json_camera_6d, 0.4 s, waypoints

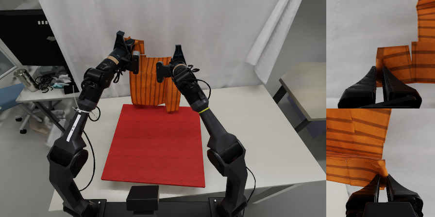R 53 -200 705, -7 -51 86, -4 -86 -51, 12. L -125 -257 647, 37 -74 56, -13 56 82, 11. Camera 889, -3 -63 -78
{"right": {"position": [0.053, -0.200, 0.705], "rotation": [-0.997, 0.071, -0.039, -0.042, -0.858, -0.511], "gripper": 0.012}, "left": {"position": [-0.125, -0.257, 0.647], "rotation": [0.918, 0.381, -0.110, -0.133, 0.558, 0.819], "gripper": 0.011}}

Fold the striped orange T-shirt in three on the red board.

{"right": {"position": [0.053, -0.200, 0.705], "rotation": [-0.997, 0.071, -0.040, -0.041, -0.859, -0.511], "gripper": 0.000}, "left": {"position": [-0.125, -0.257, 0.648], "rotation": [0.918, 0.382, -0.108, -0.136, 0.557, 0.820], "gripper": 0.000}}
